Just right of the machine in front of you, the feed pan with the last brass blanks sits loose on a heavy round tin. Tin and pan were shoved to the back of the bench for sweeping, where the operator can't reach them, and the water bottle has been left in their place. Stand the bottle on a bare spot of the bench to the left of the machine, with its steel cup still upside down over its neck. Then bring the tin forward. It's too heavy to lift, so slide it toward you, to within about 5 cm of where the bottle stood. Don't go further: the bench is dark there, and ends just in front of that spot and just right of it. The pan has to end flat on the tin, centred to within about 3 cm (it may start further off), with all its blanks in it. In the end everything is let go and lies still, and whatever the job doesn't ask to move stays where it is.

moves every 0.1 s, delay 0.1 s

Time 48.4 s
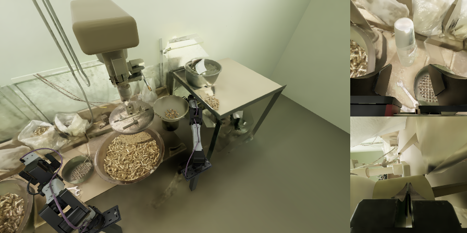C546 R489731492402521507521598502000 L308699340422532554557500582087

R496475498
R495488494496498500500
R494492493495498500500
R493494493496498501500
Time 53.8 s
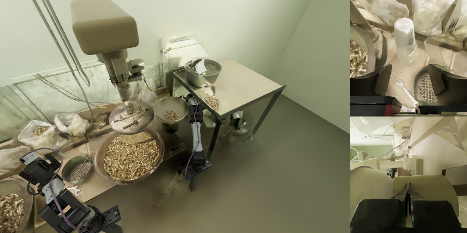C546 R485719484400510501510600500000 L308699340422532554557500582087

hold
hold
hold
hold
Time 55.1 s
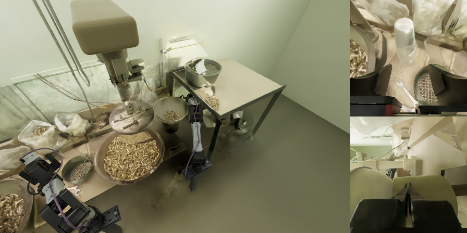C546 R485719484401511501511599501000 L308699340422532554557500582087

R496519506501498499500
R495526506501498498500
R494533499497497498500
R492535494494497497500
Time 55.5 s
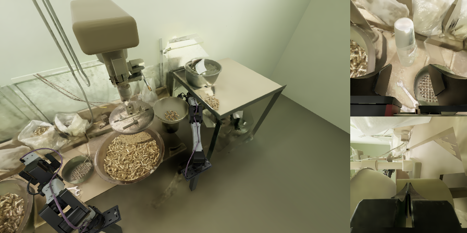C546 R485717488401512502512599509000 L308699340422532554557500582087

R491529492495497497500
R492523491496497497500
R492520489493497499500
R492519486491497500500
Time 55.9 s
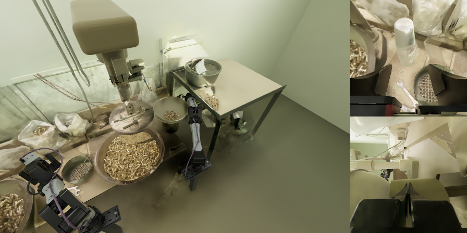C546 R484720487401514500514599507000 L308699340422532554557500582087

R492520487491497500500
R491519486489496500500
R490519484488496501500
R489519484488496501500
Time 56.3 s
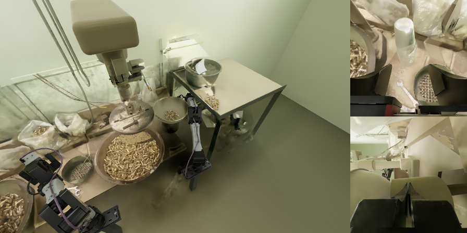C546 R484720485401515499515599504000 L308699340422532554557500582087

R488521482486496501500
R487521482486496502500
R486521482485496502500
R486521484487496502500
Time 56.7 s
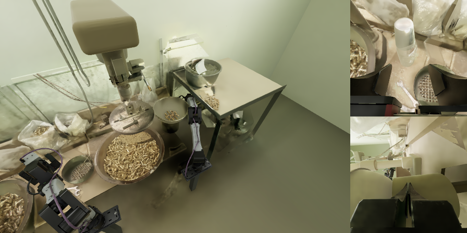C546 R484719483401515498515599499000 L308699340422532554557500582087

R486522485489496502500
R486521486489496502500
R486521486489496502500
R486521486489496502500
R486521486489496502500
R486521486489496502500
R486521486489496502500
R483521480485495502500
R479520474481495503500
R475518470477494503500
R472516465473493502500
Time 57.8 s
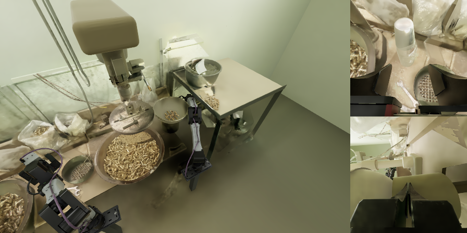C546 R484719483401512498512599498000 L308699340422532554557500582087

R470515462470492499500
R468513459467491499500
R465514454468490499500
R462514449468489498500
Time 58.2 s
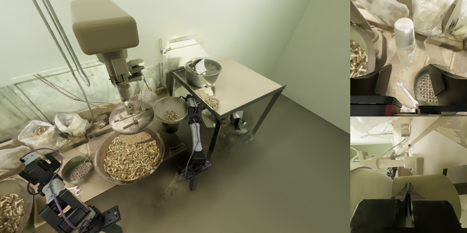C546 R484719483401511498511599498000 L308699340422532554557500582087

R460515443469488498500
R458516437469488498500
R459513441469488498500
R456512444469487497500
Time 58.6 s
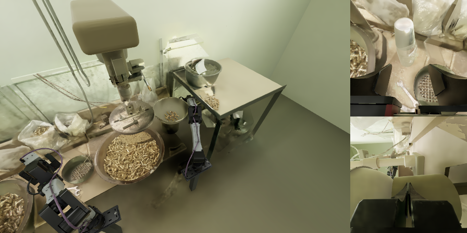C546 R483719481401510497510599498000 L308699340422532554557500582087

R458514439471487497500
R458514436471487497500
R452513432470485497500
R458510438471487496500
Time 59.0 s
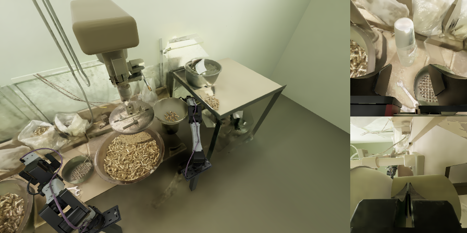C546 R483720479401509496509600499000 L308699340422532554557500582087

R451509436468485496500
R459508443470487496500
R446508430465484496500
R445507432466483497500
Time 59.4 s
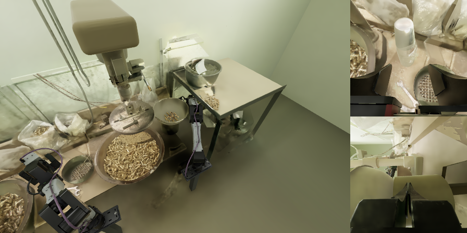C546 R485719479400510498510600499000 L308699340422532554557500582087

R451502444472485496500
R460503441472487496500
R461505435470487497500
R461502437470487497500
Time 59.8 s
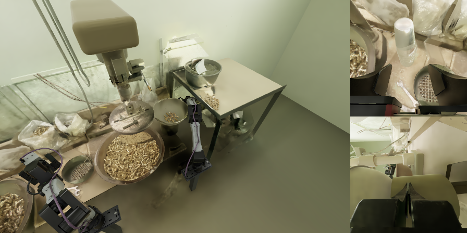C546 R482720476401511495511599500000 L308699340422532554557500582087

R457500438469487498500
R460500441469487498500
R462499437468488498500
R456498435467486498500
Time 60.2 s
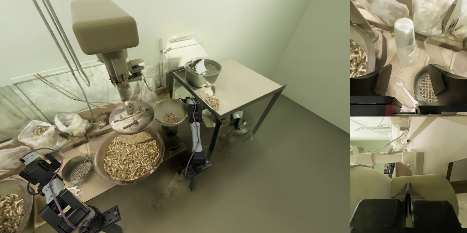C546 R482720475401512495511599501000 L308699340422532554557500582087

R463499432468488498500
R464497437467488498500
R468497435468489498500
R463496433466488498500
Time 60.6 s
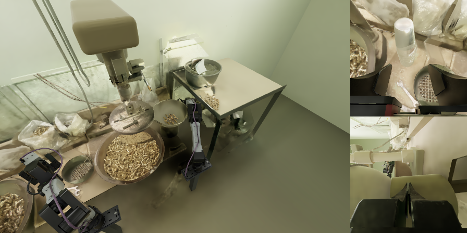C546 R481720471401512494512599502000 L308699340422532554557500582087

R469497430467489498500
R465495433464488499500
R469494437464489499500
R472494436463491499500
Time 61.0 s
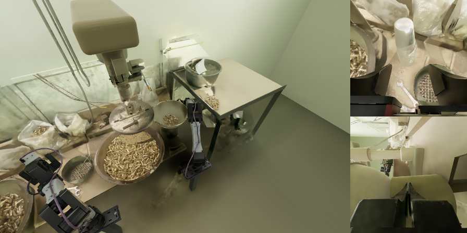C546 R481720468401513493513599506000 L308699340422532554557500582087

R475495431462491499500
R476493431462491499500
R475491432461491499500
R469491425456489499500
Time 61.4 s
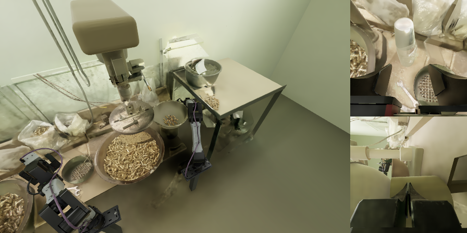C546 R481720468401513494513599509000 L308699340422532554557500582087

R473491432459491499500
R500500500500500500500
R500500500500500500500
R494498503
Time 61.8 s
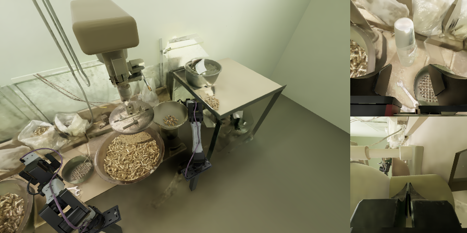C546 R482720466401514494514599507000 L308699340422532554557500582087

R494498504
R495498504
R496500503
R496500503
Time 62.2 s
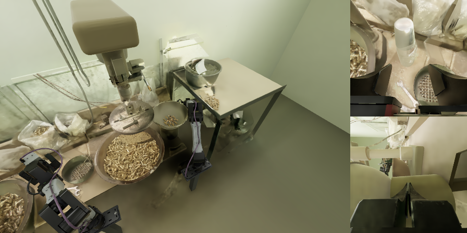C546 R482720466401514494514599506000 L308699340422532554557500582087

R496500503
R496500503
R497502502
R498504501
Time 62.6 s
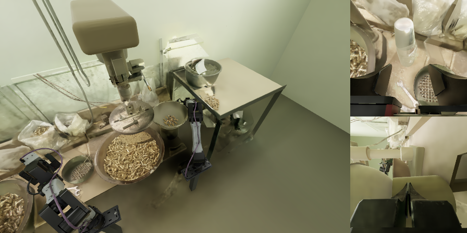C546 R481719467401514494514599508000 L308699340422532554557500582087

R499506500
R500507499
R500507499
R500507499
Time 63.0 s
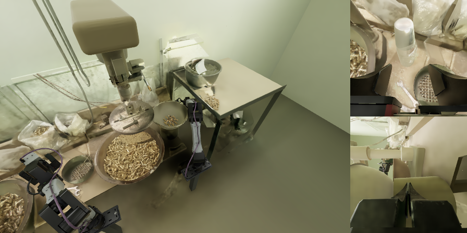C546 R480718467401514494513599509000 L308699340422532554557500582087

R500505499
R500502499
hold
hold
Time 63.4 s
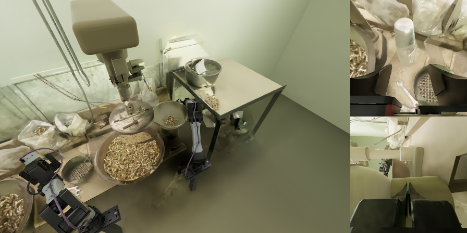C546 R481720467401514494514599507000 L308699340422532554557500582087

R495505499500498497500
R489509499502497493500
R484513499503495490500
R480517496504494487500
R481515489499494489500
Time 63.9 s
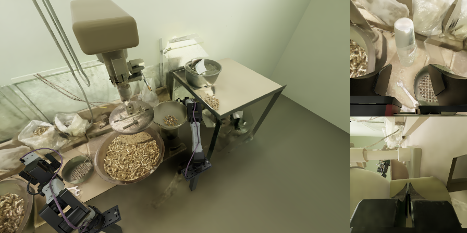C546 R480721469402519493518598509000 L308699340422532554557500582087

R484516481493494492500
R487514475488495494500
R486514472486494495500
R486514470485494496500
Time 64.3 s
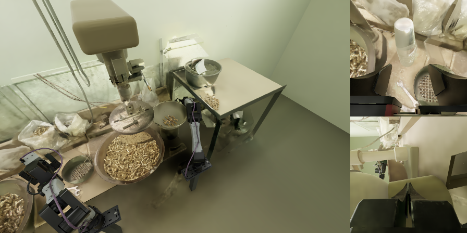C546 R479721468403524491524597505000 L308699340422532554557500582087

R485514468483494496500
R485515466482494496500
R484516464481493496500
R484516460477493496500
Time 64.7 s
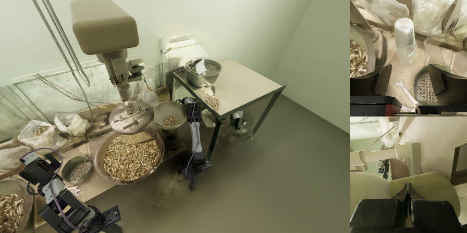C546 R479721466404524489525597498000 L308699340422532554557500582087

R485516456474493496500
R485516453471493495500
R485516450468493495500
R485515448467493495500
R485514447466493495500
R486515444465493494500
R488516440463493494500
R489517437462493494500
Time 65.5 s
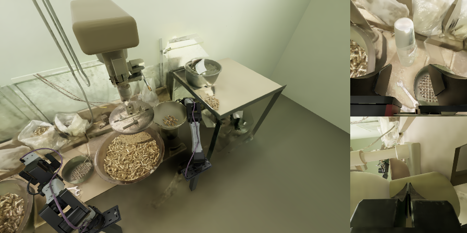C546 R479721465403524489524597499000 L308699340422532554557500582087

R490518433461493493500
R491520429459493491500
R491518431459492490500
R491518429459492488500
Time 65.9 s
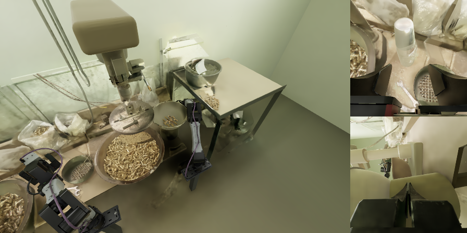C546 R479721465402518490519598499000 L308699340422532554557500582087

R489517423457490486500
R489511430462491488500
R488509429462490487500
R489507430462490487500
